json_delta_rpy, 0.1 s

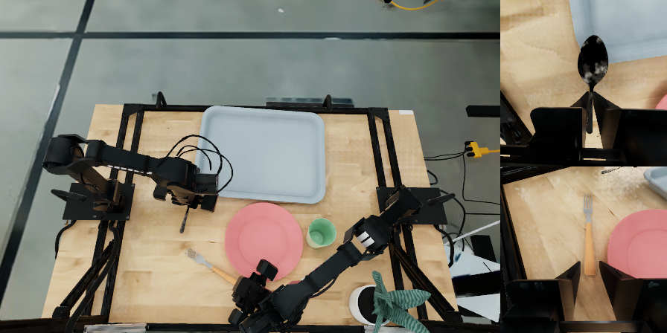R -249 43 34, 34 56 -76, 87 -50 2, 28. L -6 211 57, 0 2 -100, -22 -98 -1, 5. Camera -305 26 1031, 40 -1 -91, 1 -100 1

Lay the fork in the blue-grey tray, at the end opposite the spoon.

{"right": {"position": {"x": 0.8, "y": -0.3, "z": -4.3}, "rotation": {"roll": 0.3, "pitch": -0.5, "yaw": -0.1}, "grip": 0.34}, "left": {"position": {"x": 25.1, "y": -9.0, "z": 1.1}, "rotation": {"roll": -0.1, "pitch": -0.2, "yaw": 0.8}, "grip": 0.00}}
